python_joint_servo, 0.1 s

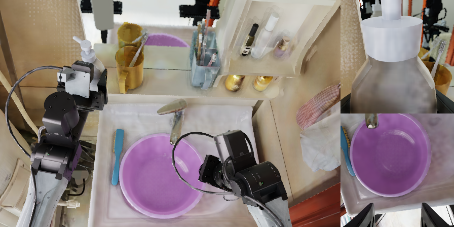R joints 20 78 99 -86 -2 39, 255 -152 297, 38 17 -91, -25 -93 -28, 46. L joints -11 84 90 -9 -1 0, 464 160 448, 98 -18 -5, -18 -98 -1, 65. Camera -8 28 1058, 50 -9 -86, -3 -100 9
right.servo_j([0.352, 1.363, 1.730, -1.509, -0.028, 0.674])
right.gripper.move(0.046)
left.servo_j([-0.195, 1.470, 1.565, -0.151, -0.018, 0.009])
left.gripper.move(0.065)

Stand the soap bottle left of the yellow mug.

right.servo_j([0.351, 1.361, 1.730, -1.507, -0.028, 0.674])
left.servo_j([-0.189, 1.482, 1.572, -0.154, -0.029, 0.003])
left.gripper.move(0.042)
